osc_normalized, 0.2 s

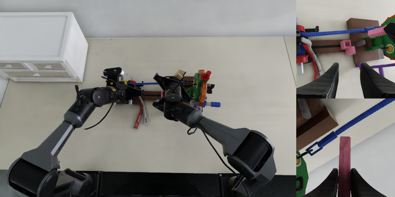R 387 -55 180, 74 -6 -67, 42 82 40, 14. L 327 93 221, 44 -50 -75, -18 -86 47, 25. Camera -11 4 989, 37 5 -93, 2 -100 -4

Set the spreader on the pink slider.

[-0.006, 0.015, -0.023, -0.043, -0.001, 0.040, 1.00, 0.000, 0.000, 0.000, 0.000, 0.000, 0.000, 0.48]
